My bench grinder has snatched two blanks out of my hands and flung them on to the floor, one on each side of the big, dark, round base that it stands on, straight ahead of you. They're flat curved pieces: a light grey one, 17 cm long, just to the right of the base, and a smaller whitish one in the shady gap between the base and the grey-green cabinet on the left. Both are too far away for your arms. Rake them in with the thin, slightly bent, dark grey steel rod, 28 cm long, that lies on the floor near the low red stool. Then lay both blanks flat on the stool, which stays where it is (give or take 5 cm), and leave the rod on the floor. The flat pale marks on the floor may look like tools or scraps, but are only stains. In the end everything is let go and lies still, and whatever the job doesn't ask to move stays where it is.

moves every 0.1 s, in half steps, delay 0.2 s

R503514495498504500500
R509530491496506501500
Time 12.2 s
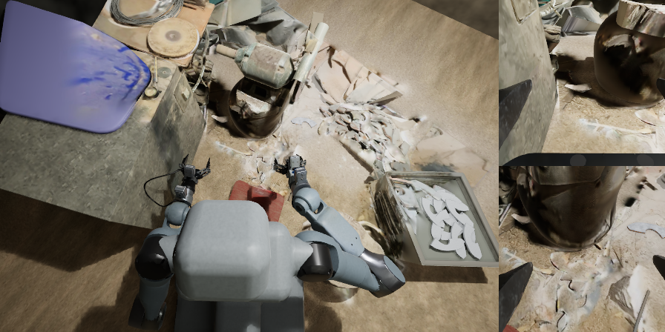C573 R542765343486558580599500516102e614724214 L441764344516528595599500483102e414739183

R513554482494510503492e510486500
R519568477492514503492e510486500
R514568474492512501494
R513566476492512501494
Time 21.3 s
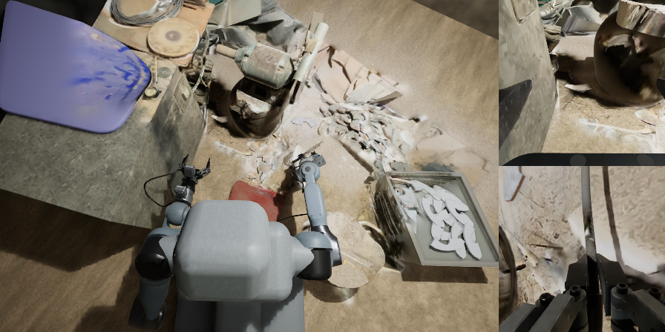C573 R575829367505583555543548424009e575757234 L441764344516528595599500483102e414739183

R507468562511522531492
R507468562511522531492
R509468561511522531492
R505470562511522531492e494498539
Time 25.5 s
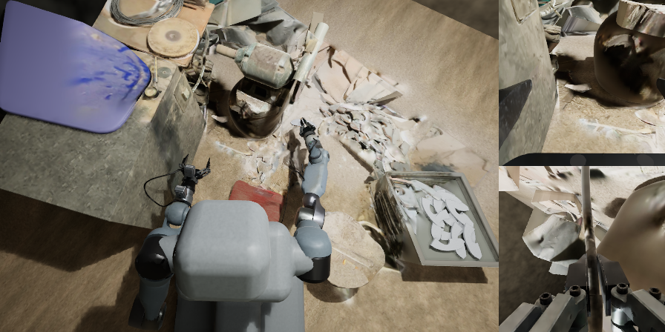C573 R574812415481533592421550466009e560757263 L441764344516528595599500483102e414739183

R474506425e495520414
R474506425e499514413
R472506423
R472506423
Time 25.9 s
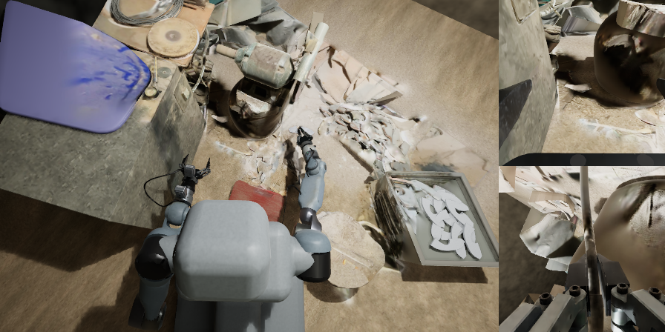C573 R570813403481533592420550466009e558761249 L441764344516528595599500483102e414739183

R470506424
R474506425
R474506425e504494420
R474506425e510490422
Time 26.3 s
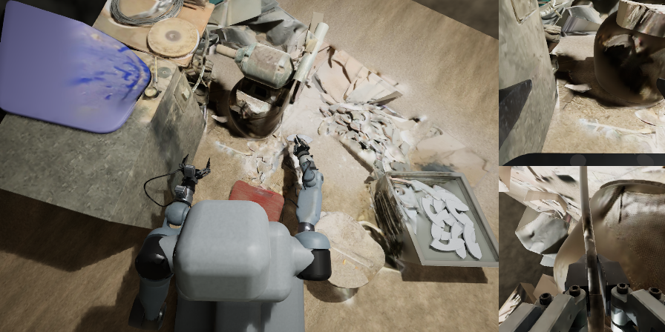C573 R564813386481533592421550466009e556762232 L441764344516528595599500483102e414739183

R470506424
R470506424
R470506424
R470506424e509478428
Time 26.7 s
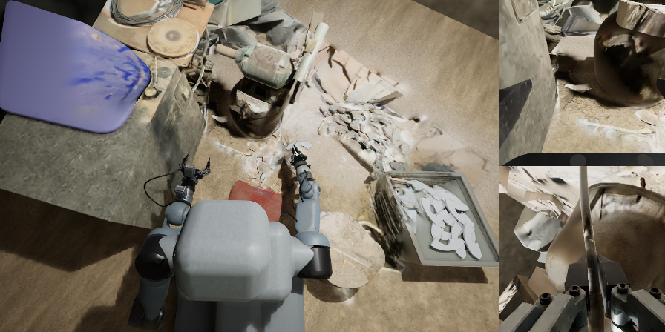C573 R561813374481533592421550466009e556760219 L441764344516528595599500483102e414739183

R470506424e517476429
R470508424
R468506424
R475492439
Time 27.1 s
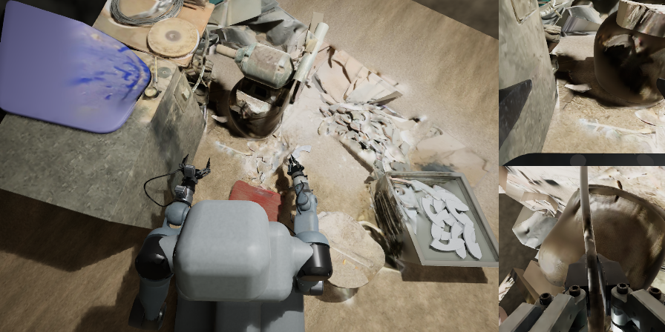C573 R556813360482533593421551466009e556757206 L441764344516528595599500483102e414739183

R479478455e521472450
R489452479e531478467
R493434497
R495438507
